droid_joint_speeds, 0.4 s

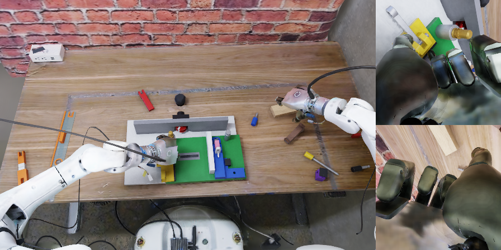R joints -43 -66 -7 -91 -43 39 24, 573 -380 151, 8 8 -99, -87 -47 -11, 63, tips 36 -125 244, 38 -201 244, 32 -140 150, 53 -143 142, 67 -149 120. L joints 17 65 62 -122 73 -31 -17, 457 89 71, 39 15 -91, 28 -96 -4, 40, tips -9 141 240, -8 192 237, 4 149 142, 22 154 132, 41 162 118. Camera 0 22 1123, 48 -2 -88, -5 -100 0

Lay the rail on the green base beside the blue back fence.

[0.24, 0.21, -0.26, 0.13, -0.40, -0.24, 0.09, 0.31, 0.000, 0.000, 0.000, 0.000, 0.000, 0.000, 0.000, 0.000, 0.000, 0.000, 0.000, 0.000, 0.000, 0.000, 0.000, 0.00, 0.00, 0.00, 0.00, 0.00, 0.00, 0.00, 0.55, 0.000, 0.000, 0.000, 0.000, 0.000, 0.000, 0.000, 0.000, 0.000, 0.000, 0.000, 0.000, 0.000, 0.000, 0.000]
